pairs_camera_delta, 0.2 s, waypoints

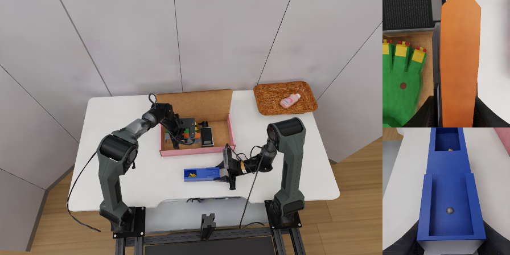R 113 209 1049, -82 30 49, -3 -88 48, 45. L -40 49 1044, 30 50 81, 2 84 -53, 31. Camera 1051, -2 -48 -88

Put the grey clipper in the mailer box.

R: position x=+0 y=+0 z=+0 rotation rx=+0.1 ry=-0.1 rz=-0.1 grip=-45 | L: position x=-7 y=-1 z=+4 rotation rx=-2.1 ry=-0.5 rz=+2.0 grip=-31
